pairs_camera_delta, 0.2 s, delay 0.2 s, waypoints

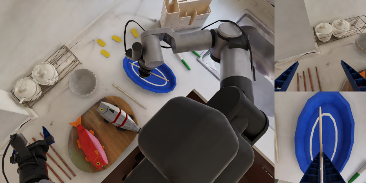R 55 -97 1043, -1 20 98, 44 -88 18, 5. L -419 174 869, -42 -57 71, 87 -47 14, 101. Camera 1240, 0 -21 -98

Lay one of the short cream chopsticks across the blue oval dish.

R: position x=-3 y=+7 z=-3 rotation rx=+1.7 ry=-5.1 rz=-25.0 grip=-5
